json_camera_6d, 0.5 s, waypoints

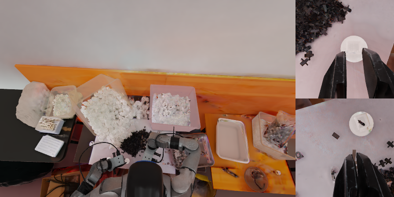R 7 339 906, -15 75 64, -93 -33 17, 2. L -140 373 912, 64 14 75, 32 85 -43, 15. Camera 1004, 2 -45 -89
{"right": {"position": [0.007, 0.339, 0.906], "rotation": [-0.339, 0.569, -0.749, -0.928, -0.332, 0.168], "gripper": 0.002}, "left": {"position": [-0.140, 0.373, 0.912], "rotation": [0.696, -0.513, -0.502, 0.317, 0.847, -0.426], "gripper": 0.015}}

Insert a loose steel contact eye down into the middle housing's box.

{"right": {"position": [-0.074, 0.347, 0.889], "rotation": [-0.457, -0.131, -0.880, -0.521, -0.762, 0.384], "gripper": 0.000}, "left": {"position": [-0.140, 0.373, 0.912], "rotation": [0.696, -0.513, -0.502, 0.316, 0.847, -0.427], "gripper": 0.000}}
